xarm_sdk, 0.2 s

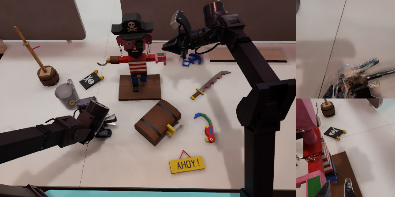R 510 -65 210, 15 88 -45, 97 -23 -12, 15. L 299 199 22, 56 14 -82, 26 -97 1, 4. Camera -21 -14 690, 54 2 -84, 2 -100 -1
right.set_servo_cartesian([509.8, -65.3, 210.3, -165.1, -61.9, 63.3])
right.set_gripper_position(142)
left.set_servo_cartesian([299.0, 198.5, 22.0, 179.2, -35.3, 15.4])
left.set_gripper_position(40)

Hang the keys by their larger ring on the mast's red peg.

right.set_servo_cartesian([510.0, -65.3, 210.6, -165.3, -62.0, 63.4])
right.set_gripper_position(147)
left.set_servo_cartesian([297.5, 199.6, 36.9, 179.1, -34.8, 15.4])
left.set_gripper_position(0)
